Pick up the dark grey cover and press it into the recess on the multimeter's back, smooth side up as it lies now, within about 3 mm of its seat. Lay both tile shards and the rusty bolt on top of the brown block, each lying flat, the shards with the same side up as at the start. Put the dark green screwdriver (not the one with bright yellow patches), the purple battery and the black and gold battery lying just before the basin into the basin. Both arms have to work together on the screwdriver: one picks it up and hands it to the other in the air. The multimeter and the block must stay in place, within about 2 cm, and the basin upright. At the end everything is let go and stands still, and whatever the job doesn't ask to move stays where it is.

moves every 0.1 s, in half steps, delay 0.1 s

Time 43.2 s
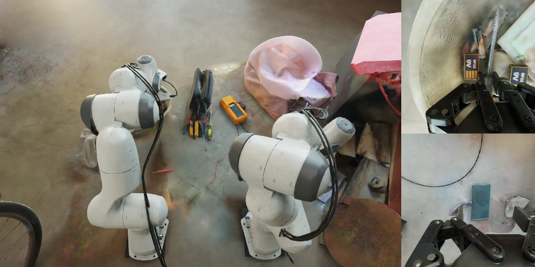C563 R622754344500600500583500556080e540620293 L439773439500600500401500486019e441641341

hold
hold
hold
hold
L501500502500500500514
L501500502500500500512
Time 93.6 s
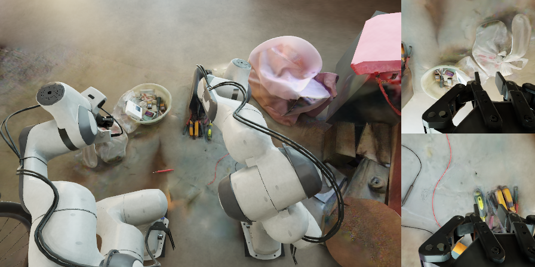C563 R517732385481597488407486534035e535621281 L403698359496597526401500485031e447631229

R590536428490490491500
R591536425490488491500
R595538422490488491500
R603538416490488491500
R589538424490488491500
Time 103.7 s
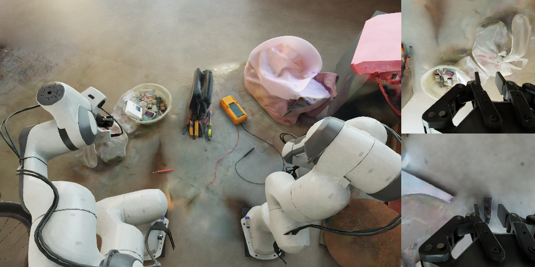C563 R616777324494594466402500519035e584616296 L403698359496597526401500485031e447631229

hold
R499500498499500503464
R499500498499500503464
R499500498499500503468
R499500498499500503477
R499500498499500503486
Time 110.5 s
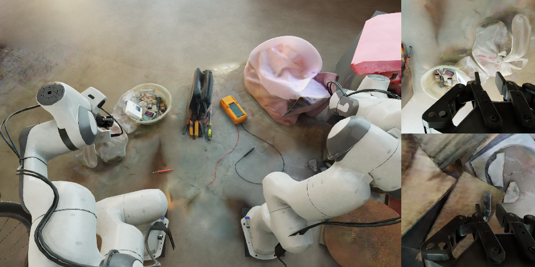C563 R668739363507595469402501480033e599621298 L403698359496597526401500485031e447631229

R435468469522544507514
R427504448523544504526
R424528441524544502517
R425538436525546497529
R429538435526546495522
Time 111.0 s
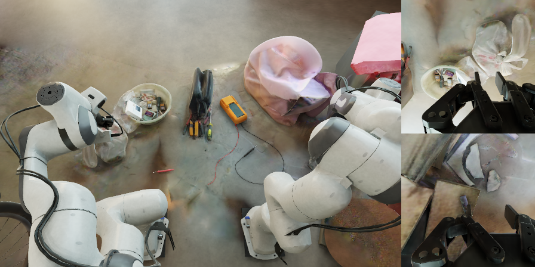C563 R658736360498598483400499506061e585616295 L403698359496597526401500485031e447631229

R436540438525546493516
R445540444522544492507
R461528459516534492500
R474532476511522494500
R486532490507512497500
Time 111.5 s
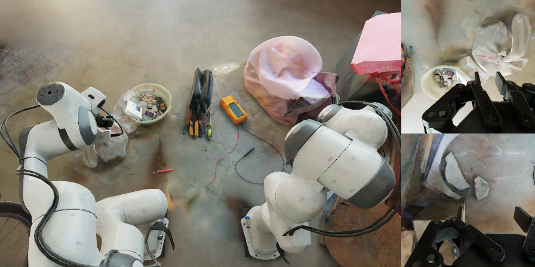C563 R648744351498600496404499529082e570614292 L403698359496597526401500485031e447631229

R490534502506508500500
R494534507505506502500
R493532511505504502500
R496530512
R496530512
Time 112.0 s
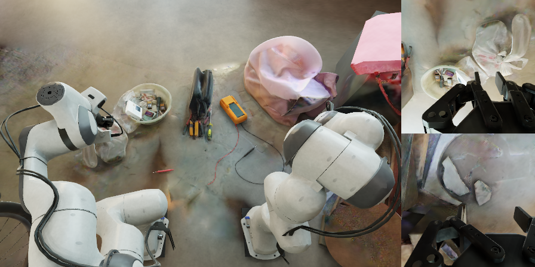C563 R647750348501600498406501534082e570614292 L403698359496597526401500485031e447631229

R497528510
R499528509
R498524507
R500518506501532502500
R502512506501564502500
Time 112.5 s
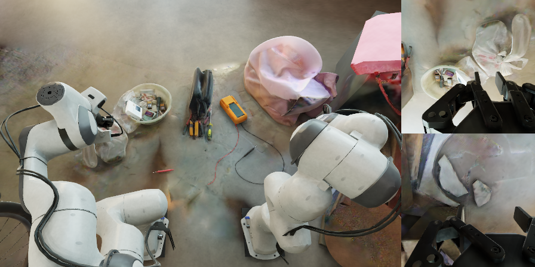C563 R646754349500600499407501536082e574614293 L403698359496597526401500485031e447631229

R502508506501588502500
R502506506501598502500
R502506506501604502500
R501504504501606502500
R501504504501574502500
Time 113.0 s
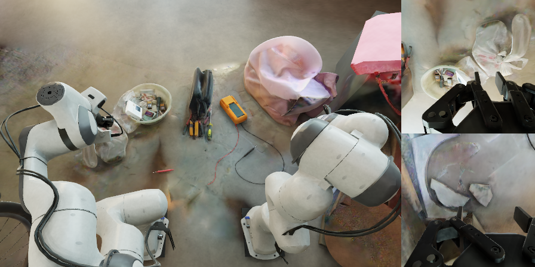C563 R646755349500600500439501580082e574615293 L403698359496597526401500485031e447631229

R500502504501544502500e513500495
R500502504499520503500e513500495
R499502503499510503500
R497504503
R497506503
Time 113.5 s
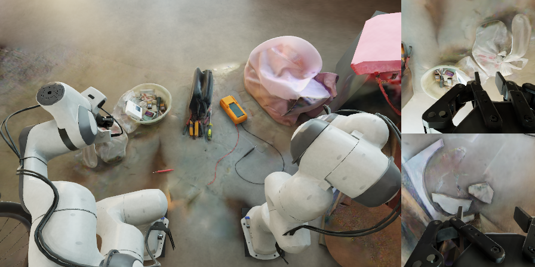C563 R647754349501600500461501592082e574614293 L403698359496597526401500485031e447631229

R499504503
R499504503
hold
R501498504
R502496506
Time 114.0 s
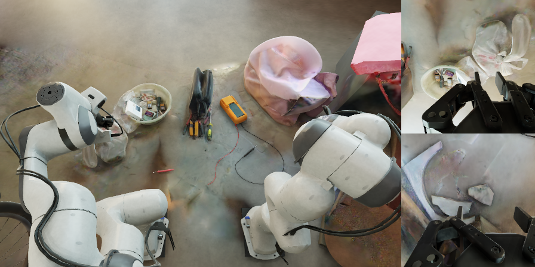C563 R646756349500600499462501593082e576615293 L403698359496597526401500485031e447631229

R501496504
hold
hold
hold
hold
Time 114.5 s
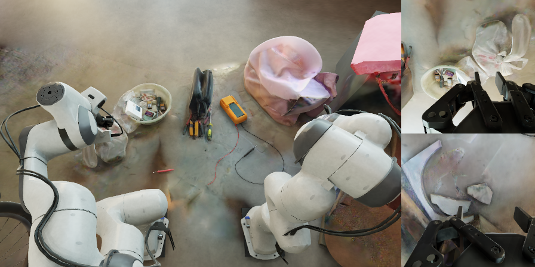C563 R646755349500600499462500592082e576615293 L403698359496597526401500485031e447631229

hold
R499530498
R499560496
R497584497
R497594499
R496592500507500502500
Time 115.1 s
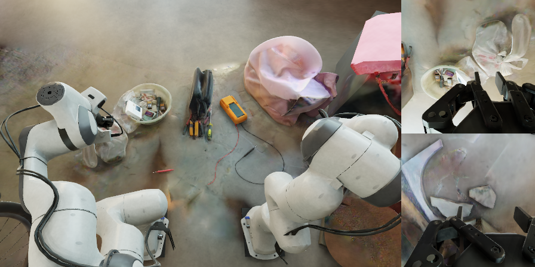C563 R646761348500600497461503592082e583616294 L403698359496597526401500485031e447631229

R496580501507500502500
R497558503507500502500
R498546505506500500500
R499534509506500498500
R500528513506500498500
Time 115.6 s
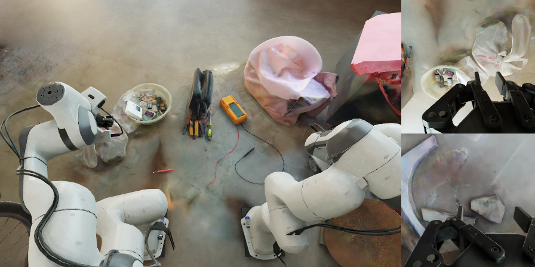C563 R645774347498600497461502592082e598619294 L403698359496597526401500485031e447631229

R499522513506500498500
R499520515506500498500
R500520513506500498500
R500518513506500498500
R500516513508500499500
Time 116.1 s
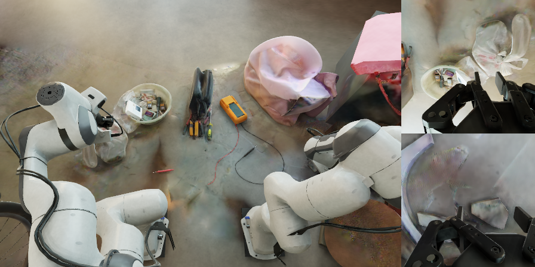C563 R645778347499600497461503592082e602621294 L403698359496597526401500485031e447631229

R499514513508500499500
R499510513506500498500
R499506513506500498500
R499502513506500498500
R500500513506500498500
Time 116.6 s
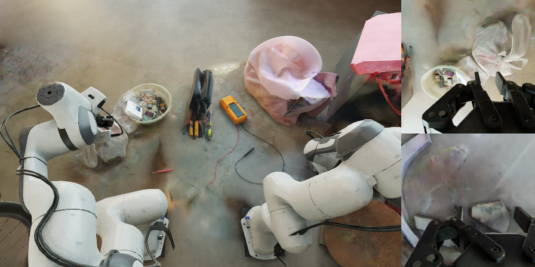C563 R645780347498600497461502592082e605623295 L403698359496597526401500485031e447631229

R500500511506500498500
R500500511506500498500
R499500509
R498500505
hold
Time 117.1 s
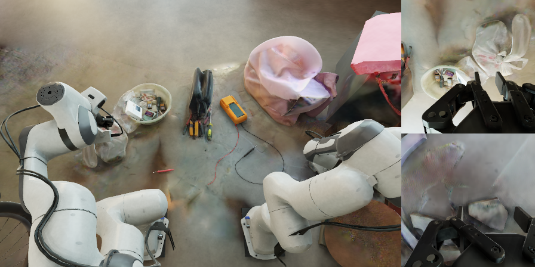C563 R646780348499600499461501592082e605623295 L403698359496597526401500485031e447631229

hold
R497500497
R497500497
R497500497
R497498497
hold
